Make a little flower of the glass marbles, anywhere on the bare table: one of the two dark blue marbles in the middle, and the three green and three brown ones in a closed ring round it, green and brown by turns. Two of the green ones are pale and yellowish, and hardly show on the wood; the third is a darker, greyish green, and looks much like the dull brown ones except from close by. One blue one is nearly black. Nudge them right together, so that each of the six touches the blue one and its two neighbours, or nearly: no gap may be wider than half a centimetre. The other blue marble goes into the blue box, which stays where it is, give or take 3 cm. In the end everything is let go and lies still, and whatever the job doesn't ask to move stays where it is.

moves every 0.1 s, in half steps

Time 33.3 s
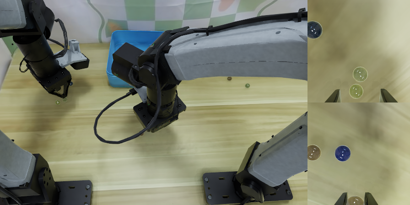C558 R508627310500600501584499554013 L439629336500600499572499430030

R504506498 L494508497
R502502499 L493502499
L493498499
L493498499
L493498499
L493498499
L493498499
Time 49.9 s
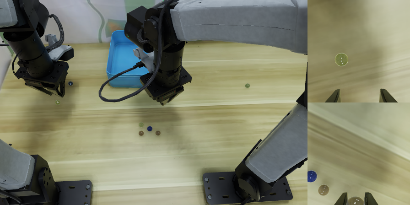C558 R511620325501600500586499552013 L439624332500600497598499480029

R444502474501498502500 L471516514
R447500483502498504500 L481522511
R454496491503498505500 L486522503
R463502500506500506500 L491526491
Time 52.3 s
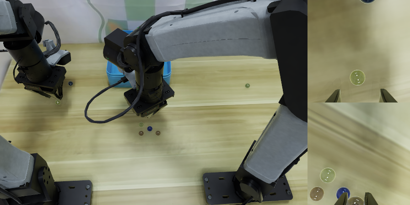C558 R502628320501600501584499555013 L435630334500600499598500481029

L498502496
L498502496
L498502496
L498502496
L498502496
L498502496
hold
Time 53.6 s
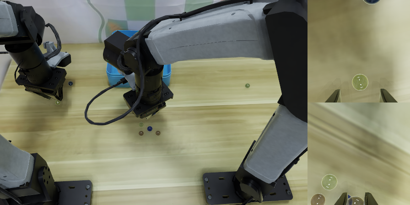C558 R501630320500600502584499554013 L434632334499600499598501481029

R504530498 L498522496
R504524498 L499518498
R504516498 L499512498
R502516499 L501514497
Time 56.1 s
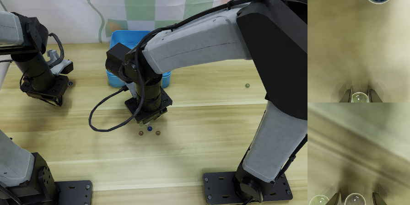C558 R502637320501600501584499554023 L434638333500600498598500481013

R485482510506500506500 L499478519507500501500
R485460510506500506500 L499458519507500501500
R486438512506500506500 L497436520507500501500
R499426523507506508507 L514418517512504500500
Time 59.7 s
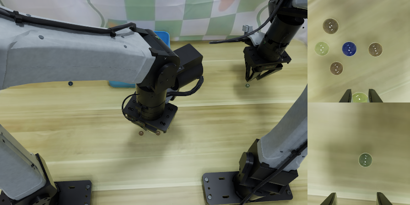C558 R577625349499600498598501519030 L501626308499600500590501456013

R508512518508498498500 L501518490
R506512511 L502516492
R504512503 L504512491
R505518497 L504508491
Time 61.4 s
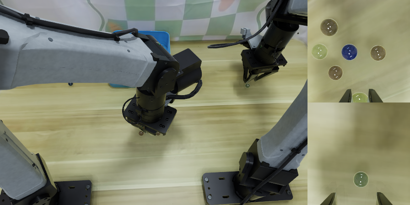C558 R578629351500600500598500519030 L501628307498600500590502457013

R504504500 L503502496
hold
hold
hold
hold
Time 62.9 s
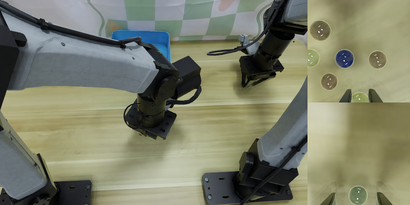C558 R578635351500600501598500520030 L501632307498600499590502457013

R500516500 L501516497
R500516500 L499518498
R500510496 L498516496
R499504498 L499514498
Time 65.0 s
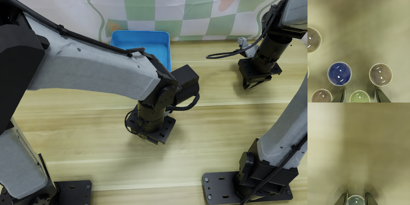C558 R579638350500600500598500520013 L501638306497600499590502456022

R501498502500500500495
R501498502500500500495
R501488511504500500507 L508490507503500496500
R503480519508500498500 L515480510505500493500
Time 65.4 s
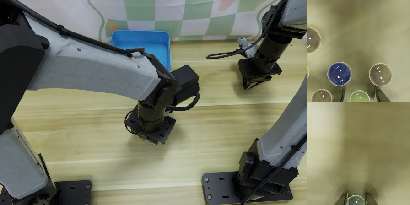C558 R579638350500600500598500520013 L501638306497600499590502456022

R503458519506500499500 L515458510503500494500
R504438516506500499500 L515438510503498494500
R487424509508494498500 L501424522505492493508
R469418501510490497500 L485420535509484491508
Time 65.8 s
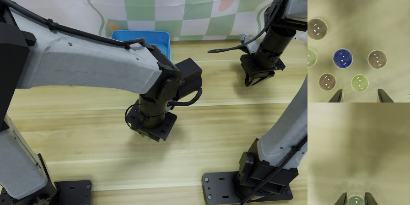C558 R578633350500600497598501520013 L501633306496600498590503456025

R449422494514488497500 L465430549509482491500
R431434490514486497500 L452444558507482492500
R424448478511490499500 L443454559506484494500
R441468471504496500500 L461462545506490494500
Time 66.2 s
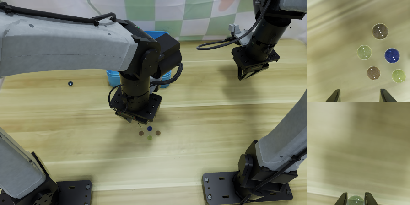C558 R568623348501600502595499530013 L492626314497600497594502467029

R441478467503498501500 L459464545508492493500
R433482461503498501500 L452464549508492493500
R420480455503496501500 L440464556508490493500
R440480465 L454468546508494493500
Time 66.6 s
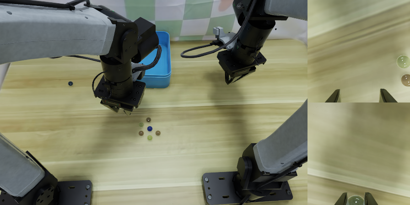C558 R558621343500600501594499535013 L484625320498600497596501473029

R441482464504502500500 L454470546507494496500
R435486460502500499500 L449470549507492496500
R422486454502498499500 L438470557507490496500
R441488464 L452474545507494496500
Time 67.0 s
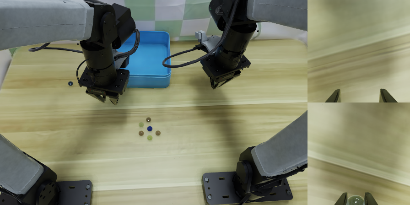C558 R547620338501600501592499540013 L475623326499600497598501480029

R443490463503502501500 L451478543505494497500
R437490457503502501500 L445482546504492500500
R426492452503498501500 L434484554504490500500
R444492460 L450490541503494501500
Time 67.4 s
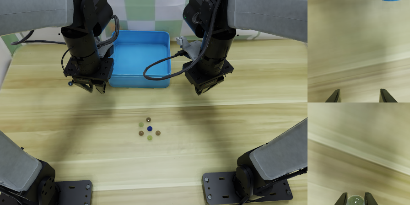C558 R536619333501600501589499545013 L466622333500600499599500486029

R447494461503504501500 L449492540502494499500
R440494458501502502500 L443492545503492501500
R428494453501500502500 L431492554503488501500
R447494461 L447492541501492502500
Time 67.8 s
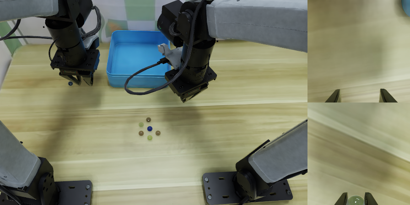C558 R524619326501600501587499549013 L456622341500600499600500492029

R444498465501502502500 L445494542501492502500
R436502462501500502500 L440496544501490502500
R431502462501498502500 L436498546503488501500
R436504471501498502500 L444502540501486502500
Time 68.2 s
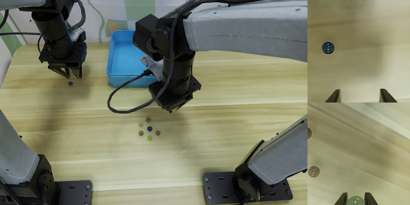C558 R515621319503600499585498553013 L447623347500600498600500499029

R440502483503498505500 L453502535501486502500
R450500489503498505500 L462500530503486501500
R464506492503500505500 L472506520503490501500
R473510497504504507500 L479510512503494501500
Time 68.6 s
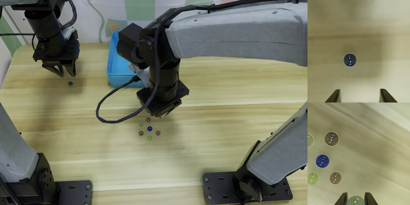C558 R510623317503600499583498556013 L442625350500600496600500504029

R479512495503504505500 L483514511
R490514490 L484516504
R495516487 L487514498
R499518487 L489518492
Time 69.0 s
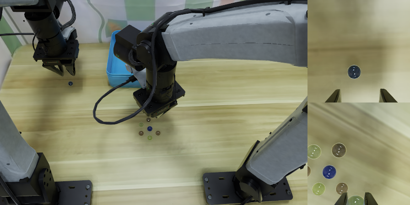C558 R507625318501600501583499555013 L441627352500600499600500505029

R499520487 L491520491
R499522487 L491524491
R500518488 L491520491
R500512488 L491514491
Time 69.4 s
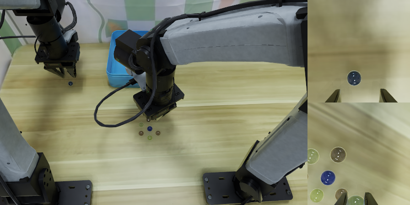C558 R507627318501600501583499555013 L441629352500600499600500504029

R500506488 L491510491
R500506488 L491508491
R500506488 L491508491
R499504489 L491506491
R499504489 L491506491
R499504489 L491506491
R499504489 L491506491
R499504489 L491506491
R499504489 L491506491
R500502491 L493504495
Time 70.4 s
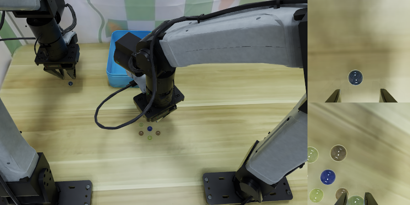C558 R508628317501600501584498555013 L441630351500600498600500505029

R500500496 L494502497
L494502497
L494502497
L494502497
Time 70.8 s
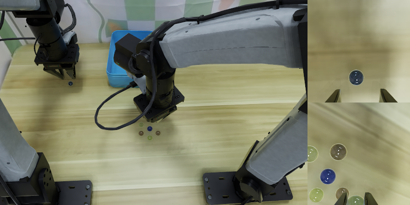C558 R508628317502600501584498554013 L441630351500600498600500505029

L495502496
hold
R498496501
R498496501
R498496501
R498496501
R498496501
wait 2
R498496501
R497510499 L498510501
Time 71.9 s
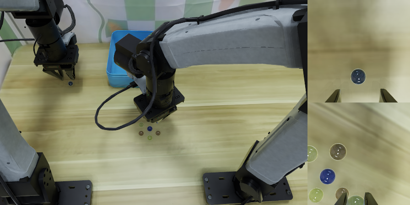C558 R508629317501600501584498554013 L440631351500600498600500506029

R497522499 L498520501
R501530497 L498524496
R504532495 L499526494
R506530494 L499524494
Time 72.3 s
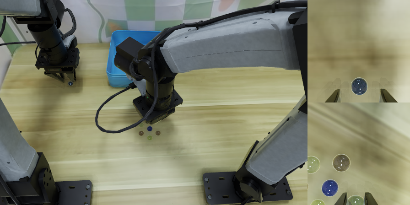C558 R506631317499600503584500555013 L440634351500600499600500506029

R508528493495500496500 L498518496
R508530493494500494500 L498518496
R508532493494500494500 L499518498
R508534493494500494500 L501522497
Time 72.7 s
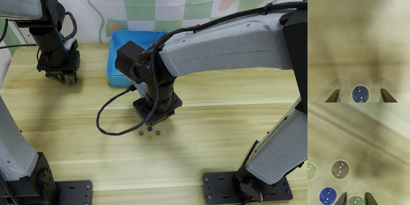C558 R506634317498600503584500555013 L440636351500600499600500506029

R508530493494500494500 L500518496
R508522493494500494500 L500512496
R506518494495500496500 L501508497
R506516494495500496500 L500506500
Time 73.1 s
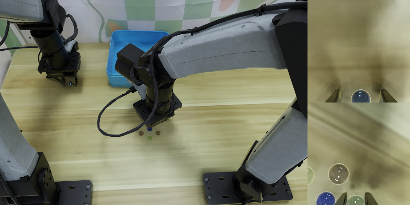C558 R507635317499600503584499555013 L440637351500600499600500506029

R508516493495500496500 L499506498
R508516493494500494500 L499506498
R506514494495500496500 L499504498
R506514494495500496500 L499504498
R506514494495500496500 L501504497
R506514494495500496500 L501504497
R506514494495500496500 L501504497
R506514494495500496500 L500504500
R504512495 L500504500
R504508498 L500504500
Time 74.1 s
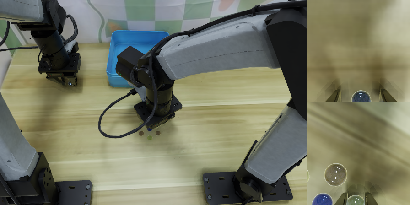C558 R507636317500600501584499555013 L440638350500600498600500506029

R502504499
hold
hold
hold
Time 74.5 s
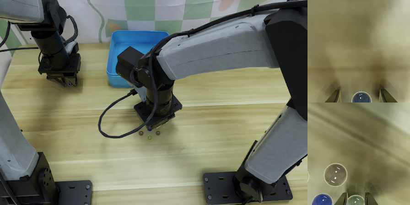C558 R507637316500600501584499555013 L440638350500600498600500506029

hold
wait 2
R501502502500500500514 L501498502501500502495
R501500502500500500510 L501498502501500502495
L501498502500500500494
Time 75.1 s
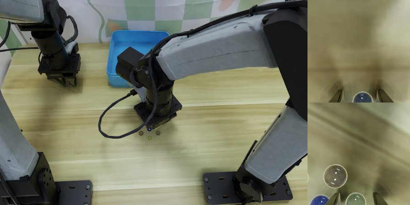C558 R507637316500600501584499555024 L440638350500600498600501506025

L503498501500500500494
L503498501502500499494
L503498501502500499494
L503498501500500500494
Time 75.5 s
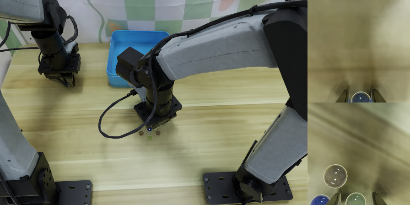C558 R507637316500600501584499555023 L440638350500600498600501506016

L503498501500500500494
L503498501502500499495
L503498501502500499495
L503498501500500500495
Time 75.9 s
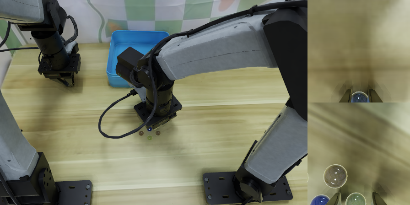C558 R507637316500600501584499555023 L440638350500600498600501506013

L503498501500500500495
R493490504503500501500 L503490510504500500507
R487482509505500504500 L501480518507500501500
R488460511505500504500 L501458518507500501500
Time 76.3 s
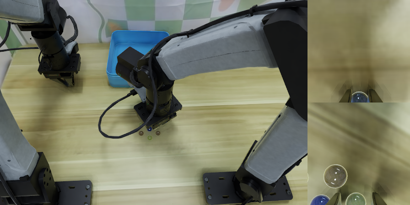C558 R508637316501600500584499555023 L440638350500600497600501506013

R486438512505500504500 L501438518507500501500
R479424516507500508540 L510418522509508500500
R474420519510500510540 L518406524512514500500
R470418512509500509538 L548398533513522499500
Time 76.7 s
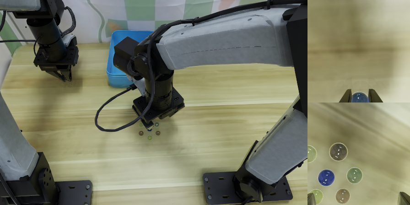C558 R508629316504600499584498555068 L440630351500600494600501503013

R470416503507500508520 L577396540515524499500
R463432500508502510509 L596414541515524499500
R462448498510502510500 L595432537513520499500
R468462495507504508500 L583450527508514498500
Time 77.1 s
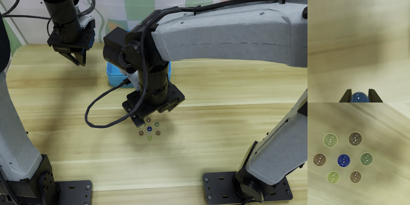C558 R505622314504600499583498556082 L454618356499600498599501488013

R475480496507504508500 L584466524506512499500
R478496501507504508500 L586480523502510499500
R483506498506504506500 L586486519502510499500
R489512497505504504500 L587488521502510499500
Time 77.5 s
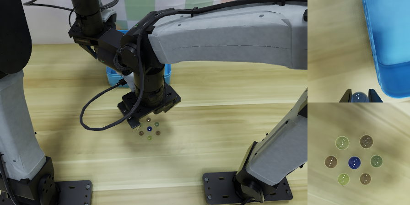C558 R502622314502600500583499555082 L467616359499600498598501480013

R495518496 L588490520502510499500
R497516499 L585492522502510499500
R499512498 L586502519502512499500
R499506498 L586510519501516497500
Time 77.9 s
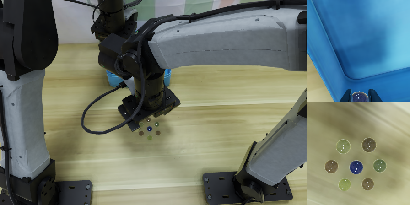C558 R502624313501600501584499555082 L480617363498600498596501472013

L557536512501510497500
L529552507
L508558502
L501546490
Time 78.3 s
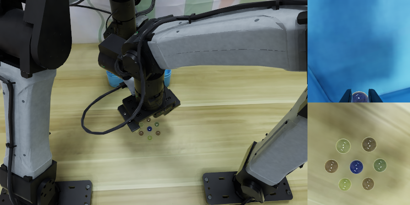C558 R502624313501600501584499555082 L484623365499600501595501468013

L502542487
L504538491
L504538491
L503536489
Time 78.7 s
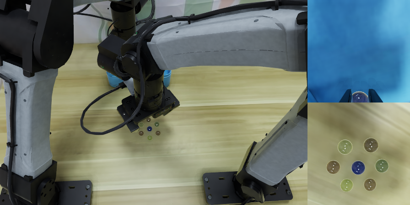C558 R502624313501600501584499554082 L484630364499600500595501468013

L503530489
L504520491
L504518491
L503520494
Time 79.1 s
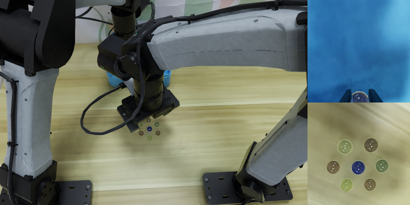C558 R502625313501600501584499554082 L484632364499600500595501468013

L502524492
L504526491
L504520491
L504514491
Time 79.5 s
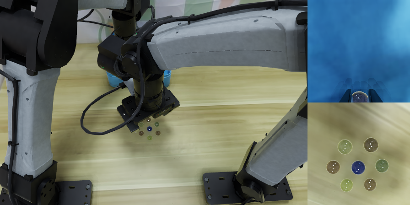C558 R502625313501600501584499554082 L484635364499600499595501468013

L504508491
L504508491
L503506494
L505506493
L505506493
L503506494
L503506494
L503506494
L503506494
L505506493
L503506494
L504504495
